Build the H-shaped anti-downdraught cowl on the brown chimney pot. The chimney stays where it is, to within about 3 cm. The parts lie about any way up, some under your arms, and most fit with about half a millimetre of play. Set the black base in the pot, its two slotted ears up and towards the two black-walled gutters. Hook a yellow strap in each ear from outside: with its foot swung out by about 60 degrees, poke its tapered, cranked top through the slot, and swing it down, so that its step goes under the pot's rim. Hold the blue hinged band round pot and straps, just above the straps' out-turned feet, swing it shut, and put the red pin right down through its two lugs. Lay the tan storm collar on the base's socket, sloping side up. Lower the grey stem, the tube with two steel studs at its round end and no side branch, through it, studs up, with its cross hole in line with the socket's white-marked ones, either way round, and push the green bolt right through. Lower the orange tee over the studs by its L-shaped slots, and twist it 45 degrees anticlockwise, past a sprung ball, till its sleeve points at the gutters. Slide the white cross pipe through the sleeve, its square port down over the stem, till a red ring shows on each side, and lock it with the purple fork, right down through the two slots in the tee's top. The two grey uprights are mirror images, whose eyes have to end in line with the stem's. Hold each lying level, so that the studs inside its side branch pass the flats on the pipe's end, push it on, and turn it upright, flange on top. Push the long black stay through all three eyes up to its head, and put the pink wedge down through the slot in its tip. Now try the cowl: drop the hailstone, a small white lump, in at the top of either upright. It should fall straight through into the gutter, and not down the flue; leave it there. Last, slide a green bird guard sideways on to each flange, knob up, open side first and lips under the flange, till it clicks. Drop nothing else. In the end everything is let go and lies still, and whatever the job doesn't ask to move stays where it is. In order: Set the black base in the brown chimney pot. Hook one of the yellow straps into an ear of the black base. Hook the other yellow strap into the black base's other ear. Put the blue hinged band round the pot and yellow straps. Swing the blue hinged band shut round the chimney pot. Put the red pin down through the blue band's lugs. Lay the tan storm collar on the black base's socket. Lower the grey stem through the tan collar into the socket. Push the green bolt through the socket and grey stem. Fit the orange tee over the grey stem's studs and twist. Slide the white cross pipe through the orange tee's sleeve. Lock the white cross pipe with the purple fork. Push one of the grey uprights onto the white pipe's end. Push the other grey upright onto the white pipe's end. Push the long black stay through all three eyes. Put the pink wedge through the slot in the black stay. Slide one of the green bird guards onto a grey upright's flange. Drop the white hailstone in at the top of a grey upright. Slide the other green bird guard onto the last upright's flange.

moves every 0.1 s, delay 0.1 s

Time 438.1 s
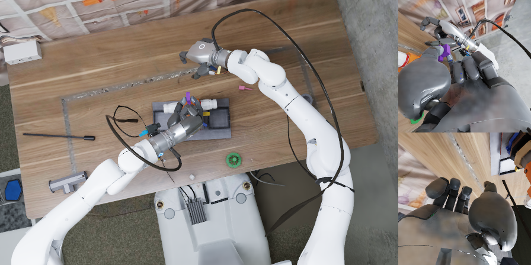C581 R494786354479598493550504413049e588728269 L494760319497513599599485505009e399723206

L500510498
L500510499
L500510499
L501510499
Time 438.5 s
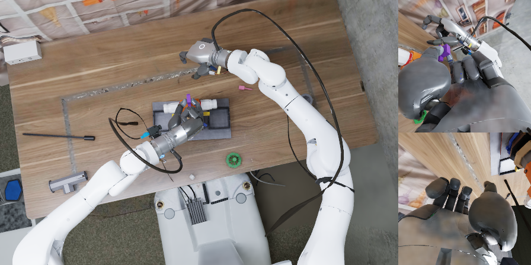C581 R494786354479598493550504413049e588728269 L494763319497512599599486505009e399724206

L501506499
L500503499
hold
hold
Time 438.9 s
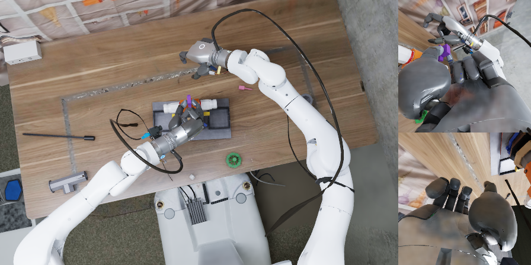C581 R494786354479598493550504413049e588728269 L494765318497512599599486505009e399725206

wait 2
L500504500499499501493
L500507500498498502493
L502506499
L503501499
hold
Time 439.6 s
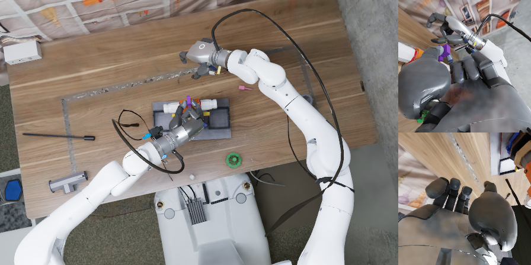C581 R494786354479598493550504413049e588728269 L494767318495514599599488507009e400725206

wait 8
L500502500
L500504500
L500506500
L499507500
L499507500
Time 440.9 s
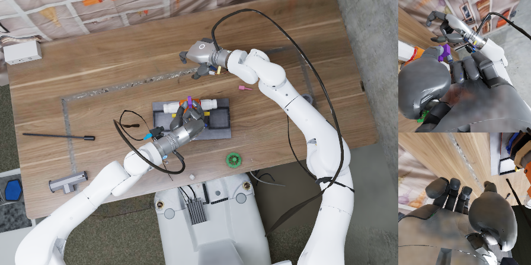C581 R494786354479598493550504413049e588728269 L495768318495514599599488506009e400726207

L499507501
L499505500
L499503500
hold
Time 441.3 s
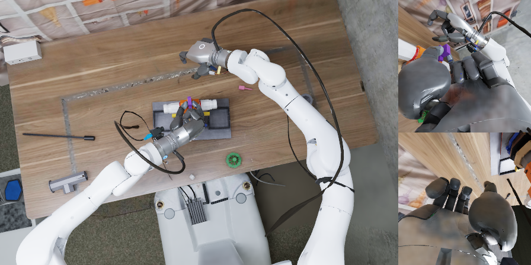C581 R494786354479598493550504413049e588728269 L494769318495514599599488507009e400727207

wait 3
L500504500
L500507500
L500507500
L500507500
